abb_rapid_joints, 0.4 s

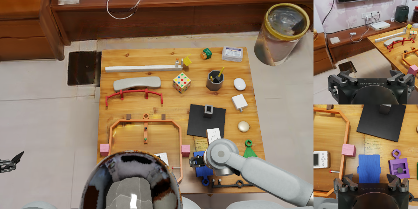R joints -45 29 -30 127 116 -34 71, 298 -212 80, 21 2 -98, 10 -99 0, 86. L joints 110 -68 -90 -115 -14 28 68, 309 455 236, 76 -31 -56, -39 -92 -2, 102. Camera -64 -32 1318, 44 0 -90, 0 -100 0
T_ROB_R: MoveAbsJ [-45.2,28.5,-30.1,126.7,116.3,-34.5,71.1], vmax, fine, tool0;
T_ROB_R: g_MoveTo 85.9;
T_ROB_L: MoveAbsJ [110.2,-67.8,-90.1,-114.7,-13.8,27.8,67.7], vmax, fine, tool0;
T_ROB_L: g_MoveTo 101.8;

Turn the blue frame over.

T_ROB_R: MoveAbsJ [-40.7,25.9,-37.0,128.2,116.1,-31.1,69.2], vmax, fine, tool0;
T_ROB_R: g_MoveTo 85.8;
